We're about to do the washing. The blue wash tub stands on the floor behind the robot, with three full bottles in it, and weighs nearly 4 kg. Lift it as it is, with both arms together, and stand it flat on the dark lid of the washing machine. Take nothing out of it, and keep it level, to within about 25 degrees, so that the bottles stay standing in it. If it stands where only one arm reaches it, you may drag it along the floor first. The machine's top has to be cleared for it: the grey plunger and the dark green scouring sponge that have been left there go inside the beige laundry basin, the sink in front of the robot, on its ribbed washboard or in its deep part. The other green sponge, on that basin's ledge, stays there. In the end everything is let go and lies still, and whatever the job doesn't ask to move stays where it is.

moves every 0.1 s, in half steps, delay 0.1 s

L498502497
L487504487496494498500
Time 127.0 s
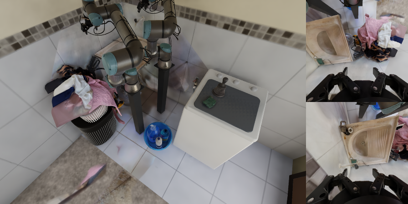C552 R474642644464587534433501426087 L377642541467588534430502428087

L473510470492488496500
L455516450488478493500
L437522427483470489500
L421528399478460485500
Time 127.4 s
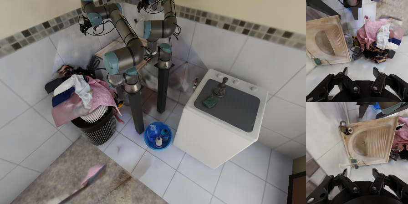C552 R474642644464587534433501426087 L374643538467589531434501425087

L410534370473452482500
L402540342470444477500
L403544313468438473500
L407550283466430467500
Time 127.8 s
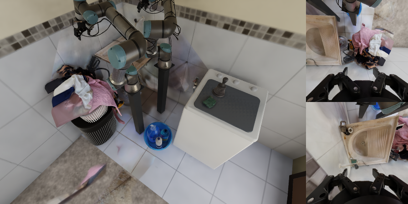C552 R474642644464587534433501426087 L364647523469594515449497414087

L418554257467426462500
L443542305477442469500
L457544286478438467500
L475546267479434461500
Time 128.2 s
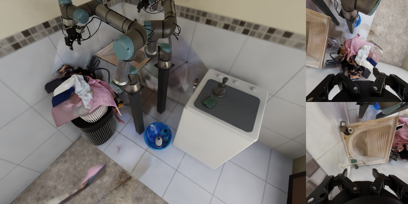C552 R474642644464587534433501426087 L354653498481598495474490404087

L494552233479426454500
L503540283485440462500
L525544265489436457500
L548546253492432455500
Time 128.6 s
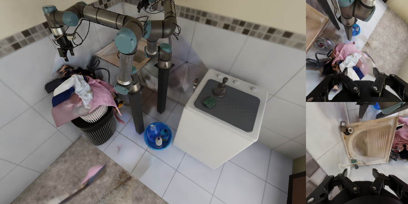C552 R474642644464587534433501426087 L351658469500599484499484401087

L545536303495444463500
L569540282497438459500
L596542271499434455500
L583534318500446464500
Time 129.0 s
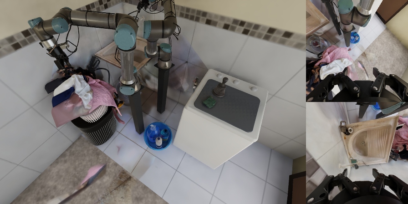C552 R474642644464587534433501426087 L357663443521596484521480404087

L610538303505440461500
L633540299508436458500
L663542289513430455500
L636534336512444463500
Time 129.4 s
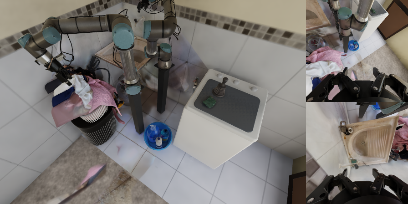C552 R474642644464587534433501426087 L370668419540591493541475412087

L652534342515444464500
L663532354516444466500
L679534358520442465500
L690532367521442467500
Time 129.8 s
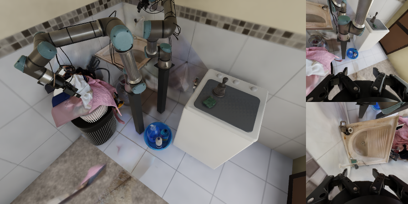C552 R474642644464587534433501426087 L388672398554584510558472423087

L688530385522444468500
L674528404521450474500
L652524426519456478500
L624520444518466483500
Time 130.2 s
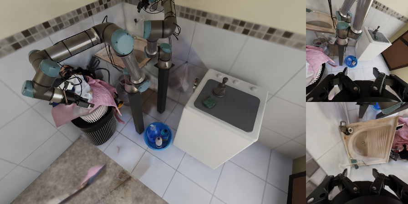C552 R474642644464587534433501426087 L410676384559574531570470436087

L590514462512474490500
L558508476509484492500
L534504487505490497500
L517502493
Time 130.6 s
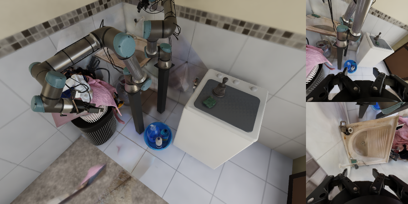C552 R474642644464587534433501426087 L422678379559569542576469443087

L508502497
hold
hold
hold
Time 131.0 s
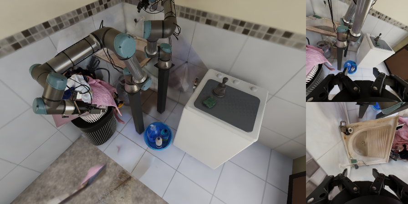C552 R474642644464587534433501426087 L424678378559568543577470444087

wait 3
L498510494499498498500
L497542478495492496500
L498592453488482493500
L501652430482468490500
L510716407474456486500
L524774395469444482500
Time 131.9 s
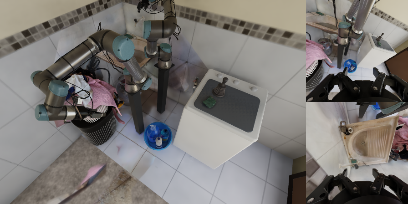C552 R474642644464587534433501426087 L423688373557569545580466450087

L524726417474452486500
L540762419473446484500
L536694445481460489500
L553738446476450485500
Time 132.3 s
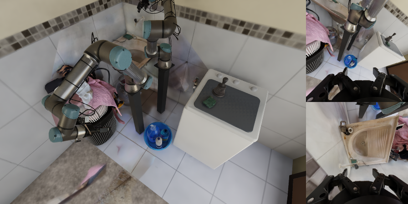C552 R474642644464587534433501426087 L426717362552571548586456473087

L573780451472442480500
L564734463477452484500
L583768474475444480500
L565696486481458486500
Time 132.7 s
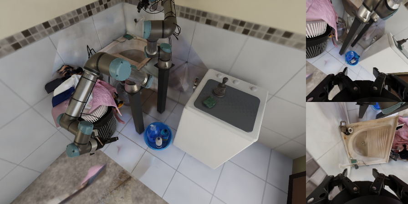C552 R474642644464587534433501426087 L433746355546573551586449496087

L582726496479452483500
L594746512478446481500
L578700513482456483500
L586708525482454483500
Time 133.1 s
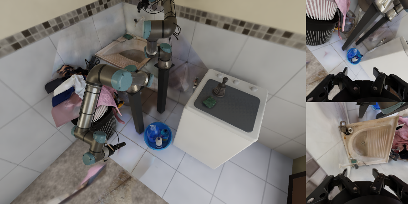C552 R474642644464587534433501426087 L441770354541574553582444514087

L584694533483456485500
L580678538485458484500
L566642535487466487500
L545596528492476491500
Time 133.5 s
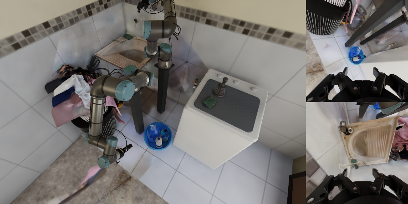C552 R474642644464587534433501426087 L452797357535576555572441536087

L527558518494486494500
L514530510498492497500
L506514506
L505506504
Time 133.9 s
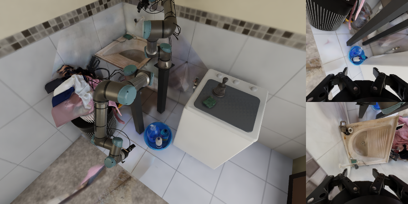C552 R474642644464587534433501426087 L456806360533576555567440543087

L502504503
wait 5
L502512496
L509548492496498501500
L519604485491492501500
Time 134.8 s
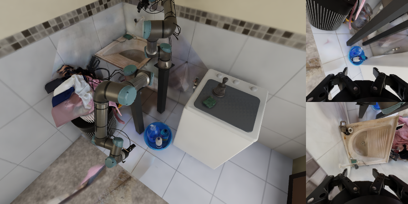C552 R474642644464587534433501426087 L457808360533576556566439544087

L534670482485488503500
L552738487479482502500
L543704493484484501500
L557746506479480502500
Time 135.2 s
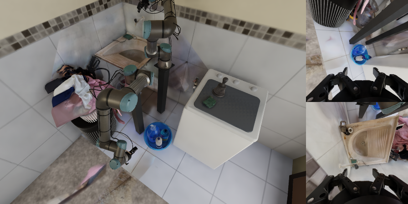C552 R474642644464587534433501426087 L460825359530579553565442549087

L571784527477478501500
L559734528479482502500
L574772554477478501500
L557702546483484499500
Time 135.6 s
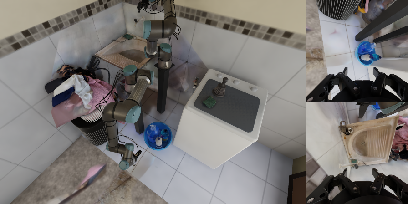C552 R474642644464587534433501426087 L466852360526583549561446558087

L571740575478480500500
L582768609476476499500
L568720596478480500500
L575738628477478501500
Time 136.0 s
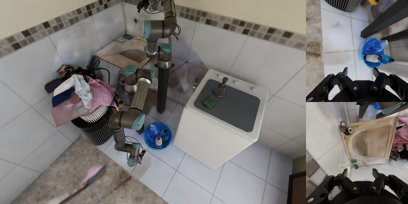C552 R474642644464587534433501426087 L476884369522588543555453569087

L553670599484484501500
L559684626481482500500
L560684645481480500500
L560682659480480499500
